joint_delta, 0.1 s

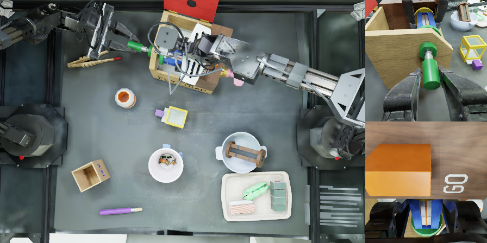R joints -27 16 1 4 47 -11, 217 4 126, 14 40 -91, -96 29 -2, 38. L joints 68 16 31 -83 73 135, 256 138 135, -27 -92 -27, -96 28 1, 22. Camera -8 -1 910, 6 0 -100, 1 -100 0

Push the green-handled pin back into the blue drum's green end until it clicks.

R500500500500500500482 L485503496489492499484
